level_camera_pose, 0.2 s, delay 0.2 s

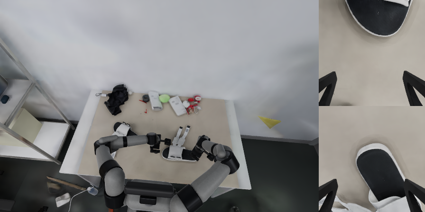R 300 1189 415, 3 100 5, -59 6 -80, 89. L 13 1215 466, 12 99 -4, -7 -4 -100, 89. Camera 1292, 2 82 57, 100 -3 0
R575797354503600505441506420089 L503804367512599496493496400089

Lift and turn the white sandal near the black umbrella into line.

R550790364506600496417503445090 L476805381502600494471495404090
